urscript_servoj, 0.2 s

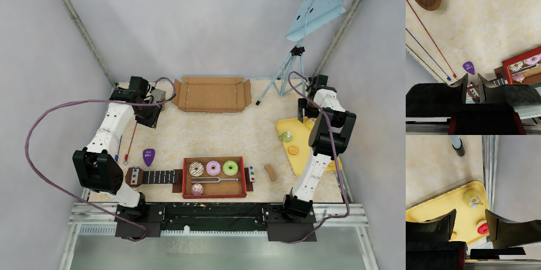R joints -17 121 96 -43 13 -12, 430 -483 61, 26 -32 -91, -17 -94 28, 74. L joints -8 90 86 -65 6 15, 330 256 189, 34 -15 -93, -42 -91 0, 24. Camera -162 0 960, 50 4 -87, 1 -100 -4
servoj([-0.2953, 2.1065, 1.6670, -0.7569, 0.2298, -0.2109]) # right
rq_move(44) # right
servoj([-0.1398, 1.5723, 1.5037, -1.1340, 0.1055, 0.2703]) # left
rq_move(187) # left

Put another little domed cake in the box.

servoj([-0.3166, 2.1255, 1.6450, -0.6680, 0.1997, -0.2495]) # right
rq_move(42) # right
